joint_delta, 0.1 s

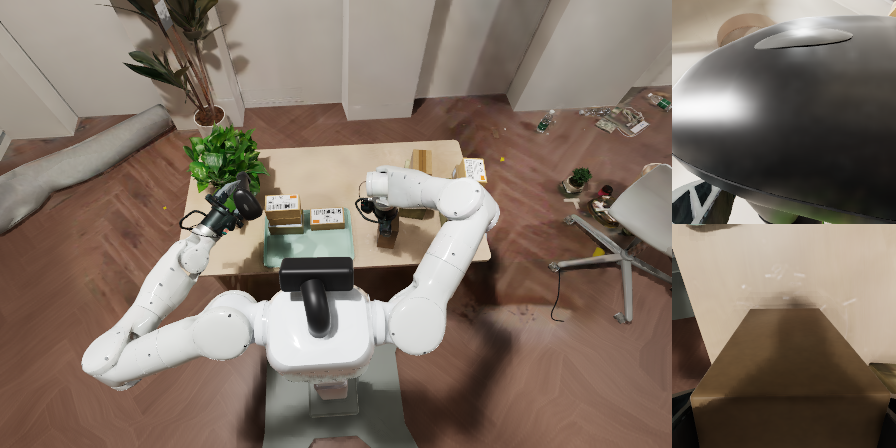R joints 26 -59 -53 -92 52 43 44, 433 -216 133, -1 -15 -99, 99 -11 1, 72. L joints 137 -22 -116 -118 -1 -22 10, 442 257 345, 84 -54 10, -19 -45 -87, 49. Camera -199 -46 1256, 49 1 -87, 0 -100 -2

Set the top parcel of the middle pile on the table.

R482489495513500496494459 L500500500500500500500455
